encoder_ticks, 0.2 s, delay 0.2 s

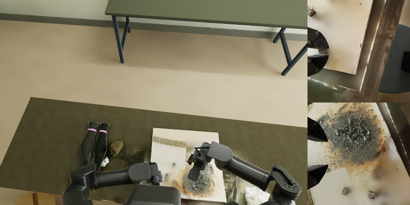R joints -53 -68 79 -121 30 -7 74, 321 -242 137, 0 -1 -100, 47 88 -1, 46. L joints -41 28 -86 -108 -52 1 -84, 244 -6 48, 0 0 -100, -16 99 0, 11. Camera 27 4 1374, 50 0 -87, 0 -100 1
1447,1275,2941,672,2388,1973,2894,46,1579,2362,1065,823,1456,2056,1088,11

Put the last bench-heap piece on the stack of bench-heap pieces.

1447,1275,2941,672,2388,1973,2894,46,1579,2362,1065,823,1456,2056,1088,23
